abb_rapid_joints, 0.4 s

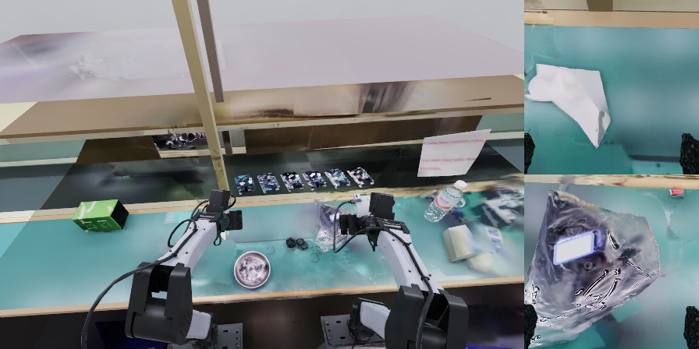R joints -16 67 42 -28 -9 -14, 304 -293 133, 61 -2 -79, 0 -100 3, 93. L joints -11 82 52 -26 -7 -9, 357 180 118, 56 1 -83, 0 -100 -1, 93. Camera -118 49 854, 69 -3 -72, -6 -100 -3
T_ROB_R: MoveAbsJ [-16.5,67.1,42.3,-28.2,-9.0,-14.3], vmax, fine, tool0;
T_ROB_R: g_MoveTo 93.4;
T_ROB_L: MoveAbsJ [-11.2,82.1,51.6,-25.6,-7.2,-9.4], vmax, fine, tool0;
T_ROB_L: g_MoveTo 93.0;

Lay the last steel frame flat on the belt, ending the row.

T_ROB_R: MoveAbsJ [-16.5,67.2,42.2,-28.6,-9.0,-14.3], vmax, fine, tool0;
T_ROB_R: g_MoveTo 94.0;
T_ROB_L: MoveAbsJ [-11.0,80.5,51.5,-26.7,-6.6,-9.4], vmax, fine, tool0;
T_ROB_L: g_MoveTo 94.0;
